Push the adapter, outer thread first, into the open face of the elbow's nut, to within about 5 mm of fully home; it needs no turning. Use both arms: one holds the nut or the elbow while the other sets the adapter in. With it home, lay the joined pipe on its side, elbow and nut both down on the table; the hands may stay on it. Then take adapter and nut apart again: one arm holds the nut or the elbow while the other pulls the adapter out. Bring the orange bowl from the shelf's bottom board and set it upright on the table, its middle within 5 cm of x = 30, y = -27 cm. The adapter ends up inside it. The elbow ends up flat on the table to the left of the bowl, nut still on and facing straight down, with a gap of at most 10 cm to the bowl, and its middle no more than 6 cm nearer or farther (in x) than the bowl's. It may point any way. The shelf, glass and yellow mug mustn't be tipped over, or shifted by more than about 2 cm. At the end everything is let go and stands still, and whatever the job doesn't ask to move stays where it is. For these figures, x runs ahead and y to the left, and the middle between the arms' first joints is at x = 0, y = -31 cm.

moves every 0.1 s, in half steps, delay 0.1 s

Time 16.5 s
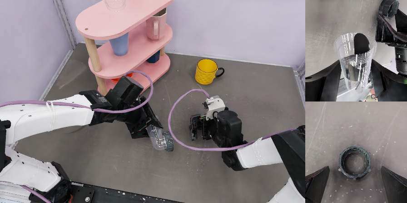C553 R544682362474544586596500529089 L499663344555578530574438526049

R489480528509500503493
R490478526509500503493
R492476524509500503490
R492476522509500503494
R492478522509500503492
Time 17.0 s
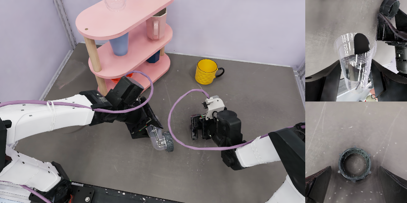C553 R544682363474544586596500529079 L499663344554579530575439526049

R492478522509500503495
R493480519507500503493
R496488511504500501495
R498496502
hold
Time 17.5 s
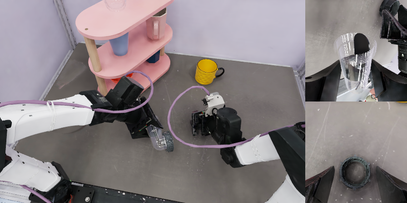C553 R543679366474540588596500529071 L499663344554579530575439526049

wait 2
R500502498498500500492
R500502498498500500492
R500502498498500500487
R500500498500500500492
R500500498500500500460
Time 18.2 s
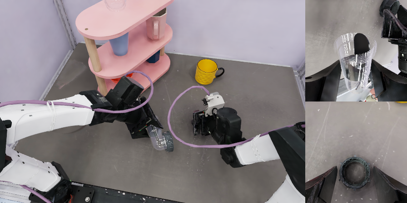C553 R543679366474540588596500529057 L499663344554579530575439526049

R500500498500500500460
R502500498500500500460
R502502498498500500460
R502502498498500500460
hold
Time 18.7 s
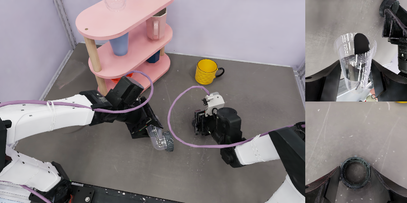C553 R543679366474540588596500529050 L499663344554578530574438526049

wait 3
R499476496489510504490
R499452494479518510490
R498440488470528515490
R495438485467536518490
R492468469456540518490
R496500456448542517490
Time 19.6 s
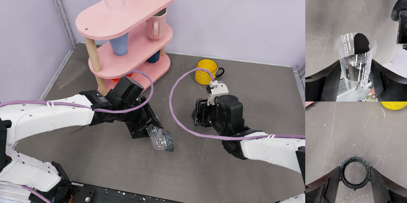C553 R541667367478545587597510520050 L499663344554578530574438526049

R501510449446544518490
R503504449448546517490
R502492451452548517490
R498482456456548518490
R500480453456548518490
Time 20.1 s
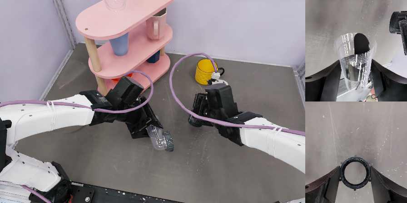C553 R538664360489568573596525491050 L499663344554578530574438526049

R502484451456546516490
R502488451454546514490
R499492449454546514490
R497498450451544513490
R495504446449544513490
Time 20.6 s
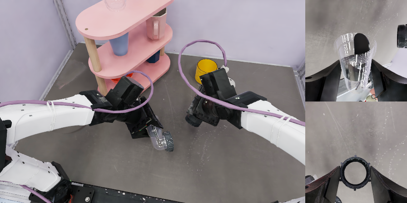C553 R536658356494579560588533465050 L499663344554578530574438526049

R492502443448542515490
R488498441448542517490
R488496441448540517490
R486494442448540517490
R488494441448540517490
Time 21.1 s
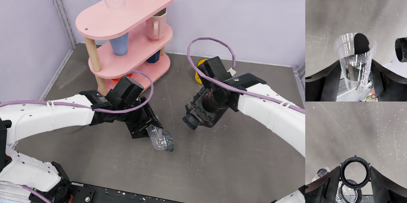C553 R533653349494592539571531437050 L499663344554578530574438526049

R490494441446542516490
R490490443446542516490
R490490445446542516490
R492490445446542516490
R494488442446542516490
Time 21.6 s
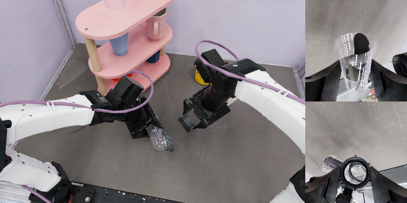C553 R529649343488597520554523419050 L499663344554578530574438526049

R492486443446542518490
R490484445446542518490
R494492456455532512490
R498498466466520504490
R502506475476512500490
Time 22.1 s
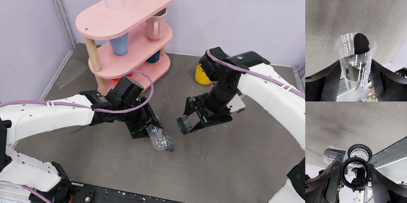C553 R527645337479598502533509406050 L499663344554578530574438526049

R504508479481508497490
R505508483485506497490
R505508485487504496490
R506508487489502496490
R505504491491502497490
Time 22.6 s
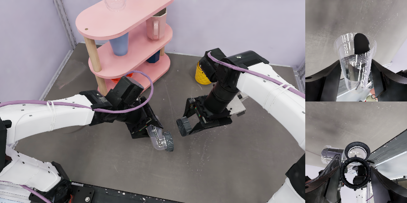C553 R526646336478598497530503405050 L499663344554578530574438526049

R503502495
hold
hold
hold
hold
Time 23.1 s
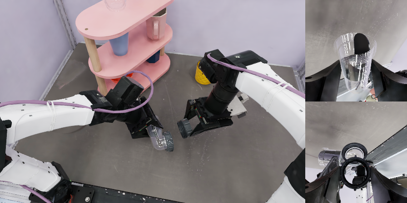C553 R527646335479598493529500404050 L499663344554578530574438526049

R498514502497498515490
R496530503491498532490
R496548503488496545490
R492558499487492553490
R480554502490488559490
R474550503492488560490
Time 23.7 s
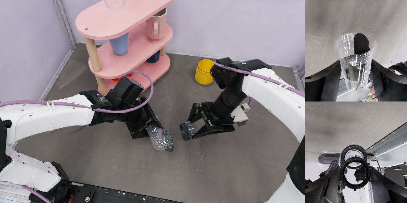C553 R529654335459590485526495404050 L499663344554578530574438526049

R474534501498488547490
R473528497500490545490
R473520497501490542490
R477524494497492541490
R483522493497494531490
